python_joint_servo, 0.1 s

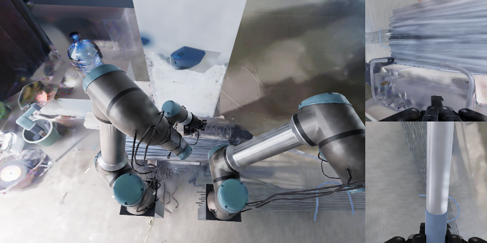R joints 11 -54 105 -159 -99 26, 211 -840 -14, -10 -32 -94, 95 -30 0, 23. L joints 46 -70 142 -192 -107 -49, 380 -99 31, 13 -55 -83, 5 84 -55, 0. Camera -125 -8 999, 49 2 -87, 5 -100 1
right.servo_j([0.184, -0.940, 1.838, -2.773, -1.730, 0.462])
right.gripper.move(0.023)
left.servo_j([0.796, -1.227, 2.478, -3.348, -1.876, -0.850])
left.gripper.move(0.000)

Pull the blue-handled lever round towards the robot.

right.servo_j([0.024, -1.049, 2.043, -2.863, -1.747, 0.513])
right.gripper.move(0.022)
